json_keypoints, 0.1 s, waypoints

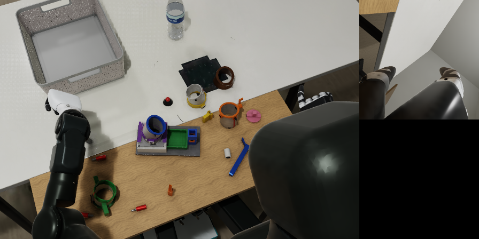R 406 -387 164, 85 -35 -39, 51 42 75, 61, tips -19 32 218, -12 107 212, -21 60 145, -42 70 137, -64 81 133. L 613 279 130, 13 7 -99, 98 -15 12, 29, tips 24 92 185, 17 142 182, 26 99 132, 45 106 120, 66 117 112. Camera -4 184 1107, 44 -18 -88, -38 -93 0
{"right": {"points": [303.7, -345.7, 211.4, 385.1, -404.2, 134.1, 426.8, -370.3, 194.7], "thumb": [-18.9, 32.5, 218.1], "index": [-12.4, 106.5, 212.4], "middle": [-21.0, 59.8, 145.1], "ring": [-41.8, 69.9, 136.5], "little": [-63.9, 80.8, 133.4]}, "left": {"points": [597.2, 270.7, 249.1, 636.4, 275.5, 133.3, 588.8, 282.9, 127.6], "thumb": [23.7, 91.5, 185.1], "index": [17.5, 141.6, 182.2], "middle": [26.1, 98.6, 132.1], "ring": [45.3, 106.1, 119.6], "little": [66.2, 116.6, 111.9]}}

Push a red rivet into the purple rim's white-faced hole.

{"right": {"points": [296.7, -377.9, 199.6, 372.2, -437.7, 115.5, 420.2, -406.5, 183.0], "thumb": [-19.0, 33.4, 218.1], "index": [-12.7, 104.8, 212.3]}, "left": {"points": [584.6, 237.5, 229.9, 621.8, 255.1, 114.9, 576.9, 263.4, 110.8], "thumb": [23.7, 91.4, 185.1]}}
